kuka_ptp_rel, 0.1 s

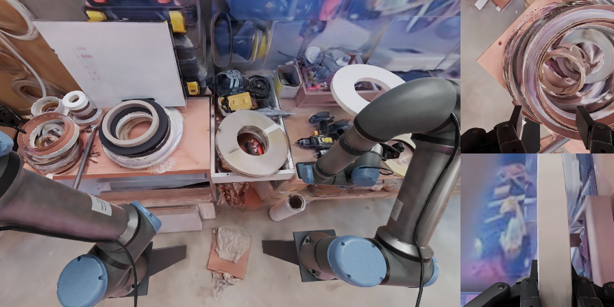R joints -97 -138 -137 95 66 89, 495 -646 214, 86 -51 0, 0 0 -100, 26. L joints -36 -102 -98 -70 90 6, 439 714 234, 0 0 -100, 73 -69 0, 55. Camera 72 1 808, 42 -5 -91, -6 -100 3

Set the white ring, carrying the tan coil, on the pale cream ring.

R: PTP_REL {A1 5.76, A2 0.67, A3 -0.48, A4 -0.25, A5 -6.01, A6 -0.08}
R: GRIP(0.1)
L: PTP_REL {A1 0.23, A2 -0.35, A3 0.36, A4 -0.02, A5 0.00, A6 0.25}
L: GRIP(54.5)
